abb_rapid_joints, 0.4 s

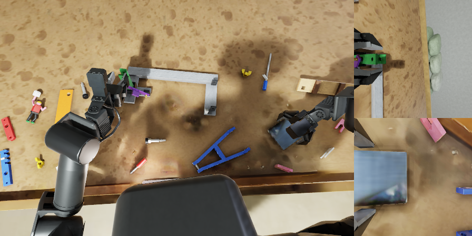R joints 97 -103 -54 -75 1 -33 47, 304 -479 -2, -11 21 -97, 89 45 0, 107. L joints -7 22 -11 -127 37 58 21, 534 161 182, 89 -20 -42, -22 -98 0, 38. Camera 146 -2 848, 30 -4 -95, -11 -99 0
T_ROB_R: MoveAbsJ [97.1,-103.2,-53.6,-74.6,0.5,-32.9,47.3], vmax, fine, tool0;
T_ROB_R: g_MoveTo 106.5;
T_ROB_L: MoveAbsJ [-6.6,22.0,-11.1,-126.6,36.8,58.1,20.7], vmax, fine, tool0;
T_ROB_L: g_MoveTo 38.4;

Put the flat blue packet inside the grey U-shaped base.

T_ROB_R: MoveAbsJ [98.5,-104.8,-53.2,-72.7,0.3,-33.1,45.8], vmax, fine, tool0;
T_ROB_L: g_MoveTo 39.1;
